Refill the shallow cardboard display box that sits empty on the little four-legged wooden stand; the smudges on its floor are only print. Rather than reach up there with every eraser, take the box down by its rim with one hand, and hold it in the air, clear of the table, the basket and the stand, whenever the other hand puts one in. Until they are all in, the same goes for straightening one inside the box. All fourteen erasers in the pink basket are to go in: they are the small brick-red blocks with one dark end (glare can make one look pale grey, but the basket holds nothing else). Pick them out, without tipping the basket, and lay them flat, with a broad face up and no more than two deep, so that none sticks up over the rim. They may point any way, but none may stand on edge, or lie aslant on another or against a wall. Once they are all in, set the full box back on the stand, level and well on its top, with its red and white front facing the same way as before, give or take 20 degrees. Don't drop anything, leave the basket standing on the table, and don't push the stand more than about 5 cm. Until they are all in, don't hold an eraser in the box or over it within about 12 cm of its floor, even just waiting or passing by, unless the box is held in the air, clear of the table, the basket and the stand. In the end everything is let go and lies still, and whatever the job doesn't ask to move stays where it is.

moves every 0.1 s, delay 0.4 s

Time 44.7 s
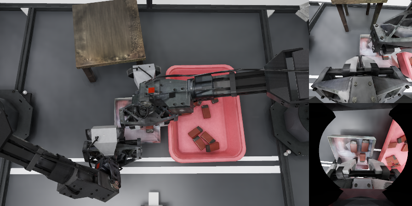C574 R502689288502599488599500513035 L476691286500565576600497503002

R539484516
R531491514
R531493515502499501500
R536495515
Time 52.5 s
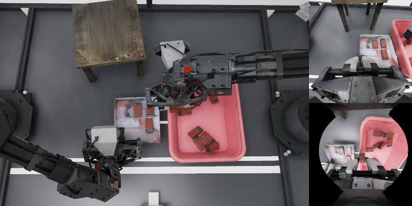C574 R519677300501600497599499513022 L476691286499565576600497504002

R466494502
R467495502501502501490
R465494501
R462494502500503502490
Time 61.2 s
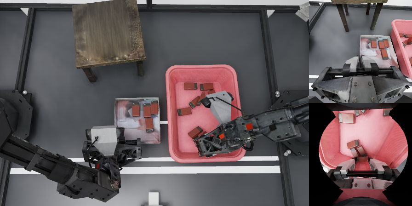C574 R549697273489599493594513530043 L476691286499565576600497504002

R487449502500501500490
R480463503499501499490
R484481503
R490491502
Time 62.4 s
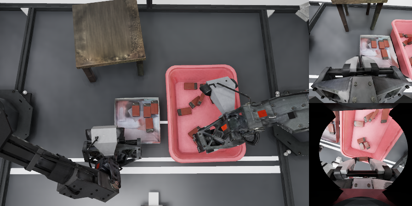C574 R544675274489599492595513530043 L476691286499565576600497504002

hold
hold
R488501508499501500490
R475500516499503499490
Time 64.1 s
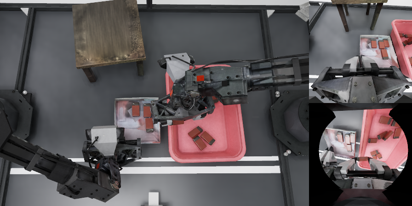C574 R519675289494599487598508519043 L476691286499565576600497504002

R468494517497506498490
R478494513498505499490
R484501511498505499490
R484507509497506498490
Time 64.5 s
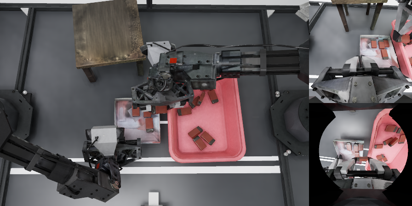C574 R508676297497599484599505513043 L476691286499565576600497504002

R490516505498504499490
R498521502499502500490
R502518500
R504516499
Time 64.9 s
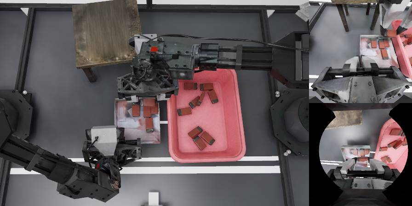C574 R501677302499598482600503508043 L476691286499565576600497504002

R504509499
R503506499
R503502499
R503501498
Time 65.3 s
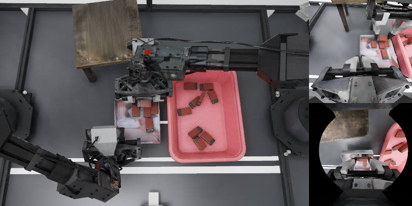C574 R498685303500598480600501505043 L476691286499565576600497504002

R502497499500499500514
R501495499
R500484500501500501500
R497473502501501503492
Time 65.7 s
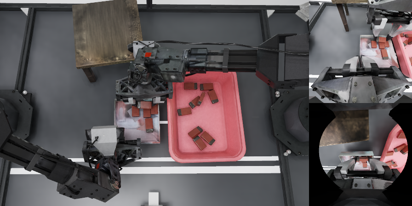C574 R498687303499598480600502504043 L476692285499565576600497504002

R498463502501500503491
R498454503501501503494
R504459500502509503500
R510469496503516503500
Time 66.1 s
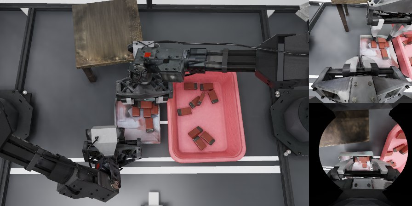C574 R499687303501598480600500505054 L476691286500565576600497503002

R516478494503521502500
R519484493503521502500
R520487491503521502488
R521488491504521501488
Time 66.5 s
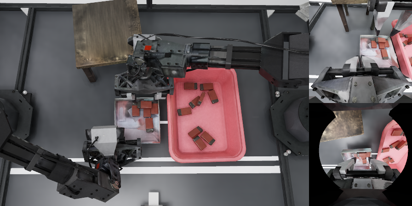C574 R499680304501598480600499502047 L476691286499565576600497504002

R521489491503521501493
R521490491503520501500
R521490492503521501500
R521491492504521501500
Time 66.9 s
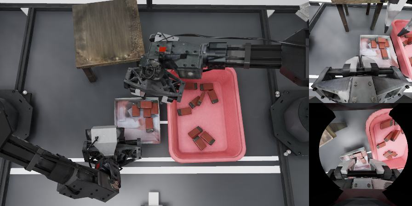C574 R505678303497599484596499473042 L476691286499565576600497504002

R521492492504521501500
R522492492503521501500
R522494493503520500500
R522495493503520500500
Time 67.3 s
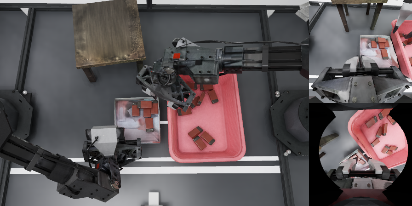C574 R512678302495599490583499444036 L476691286499565576600497504002

R522498493503521500500
R522499492503521500500
R515498493502512500500
R513499494502510500500
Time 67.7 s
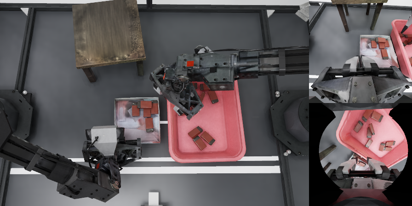C574 R519678300494600495564500423036 L476691286499565576600497504002

R513501495502512500500
R514501494502512500500
R511500495502508501500
R509500496501507501500
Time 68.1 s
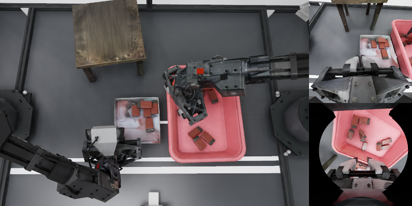C574 R524679299495600500545502411036 L476691286499565576600497504002

R509501496501508500500
R509502496501509499500
R509502496501509499500
R508502496501507499500
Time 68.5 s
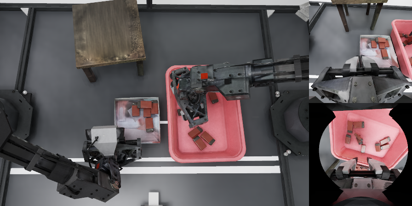C574 R526681299496600502533503406036 L476691286499565576600497504002

R507501496501504500500
R505500495
R504498496
R505498496
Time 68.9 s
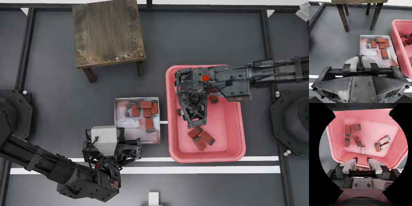C574 R528682299497600504520504402036 L476691286499565576600497504002

R504498496
R503497497
R502498498
hold
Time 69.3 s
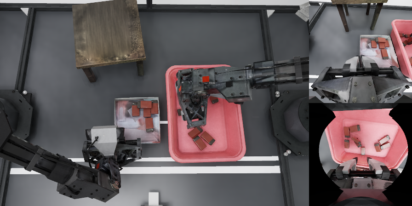C574 R528683299497600504518505402036 L476691286499565576600497504002

hold
hold
hold
R499515502497500499500
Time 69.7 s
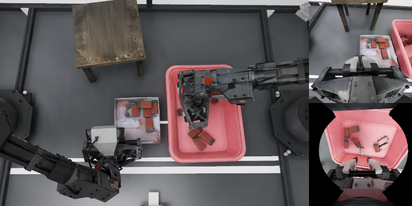C574 R529682298497600505518505402036 L476691286499565576600497504002

R498529506495501498500
R499532507495502497500
R501532508496502497500
R502533505496501497500
R501531503497501498500
R502528502
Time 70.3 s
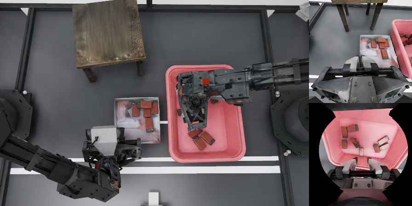C574 R528686298497600502518502402036 L476691286499565576600497504002

R502522503
R503517503
R502512503
R502509503
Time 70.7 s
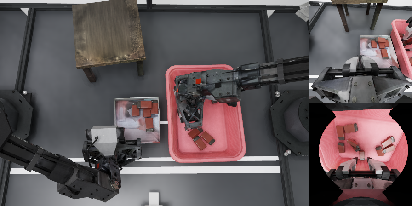C574 R528695299498600498517499402036 L476691286499565576600497504002

R502504503500500499477
R501501501500500500477
R501501501500500500487
R500501502500500500491
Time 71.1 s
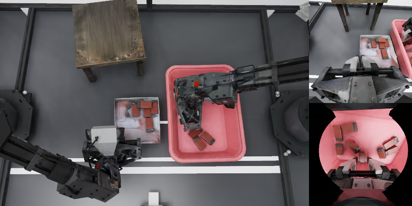C574 R528699299498600498517498401036 L476691286500565576600497504002

R498490503500500500491
R496479504499501501491
R494467505499499502490
R494459504500496502490
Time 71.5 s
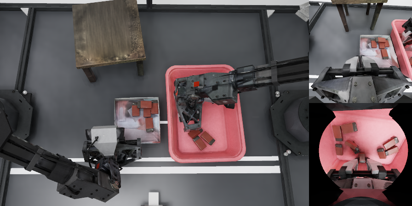C574 R528699299498600498517498401022 L476691286500565576600497504002

R496458504500491501490
R497458504500487501490
R488465499500491501490
R480471495500496500490
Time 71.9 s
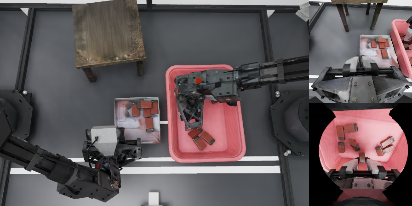C574 R528692298498600498519498402022 L476691286500565576600497504002

R483482496
R490494497
R495501499
R496502500
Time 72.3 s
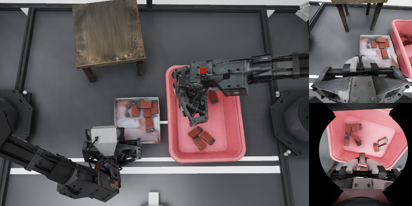C574 R527679299498600497530498405022 L476691286500565576600497504002

R496502500
R497502500
R498501500
hold
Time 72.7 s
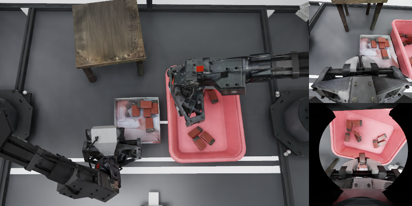C574 R524676298498600497531498405022 L476691286500565576600497504002

hold
hold
hold
R499500500500477501490
